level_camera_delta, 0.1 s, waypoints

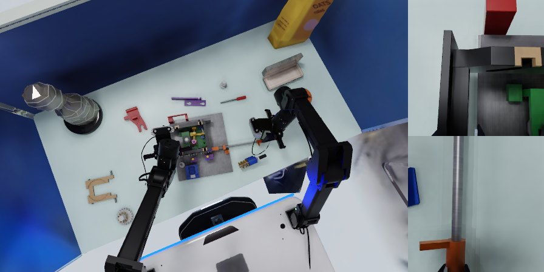R 234 941 130, -34 83 -44, -15 41 90, 12. L -134 908 111, -9 83 55, 98 -1 18, 22. Camera 968, 0 99 15, 100 0 0

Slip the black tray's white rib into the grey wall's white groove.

R496500500505502507488 L503500499500501499499
